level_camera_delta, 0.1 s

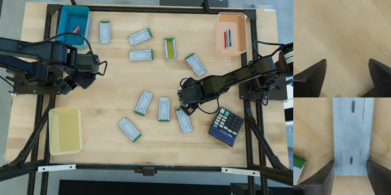R 228 989 170, -1 100 1, 74 0 67, 38. L -252 890 239, 7 100 -7, -71 0 -71, 52. Camera 1004, 1 98 18, 100 -1 0

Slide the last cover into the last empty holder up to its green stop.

R496494503500503500489 L500500500500500500499
